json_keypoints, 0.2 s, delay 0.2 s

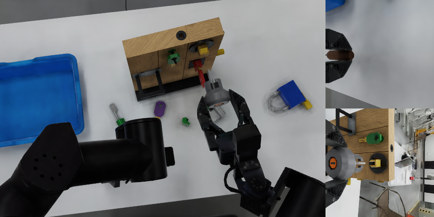R 444 -112 267, 90 12 -42, 14 -99 1, 60. L 326 195 53, 0 42 -91, -100 -4 -1, 19. Camera 233 38 1178, 22 -2 -98, -11 -99 0
{"right": {"points": [336.2, -126.4, 317.7, 438.7, -72.3, 267.0, 449.5, -151.4, 267.6]}, "left": {"points": [326.0, 144.9, 162.1, 306.2, 194.4, 52.9, 344.9, 195.8, 53.4]}}

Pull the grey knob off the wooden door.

{"right": {"points": [336.4, -126.4, 317.7, 441.7, -92.9, 267.2, 446.9, -130.8, 267.4]}, "left": {"points": [325.1, 141.8, 140.3, 313.5, 192.6, 31.7, 333.5, 193.1, 31.7]}}
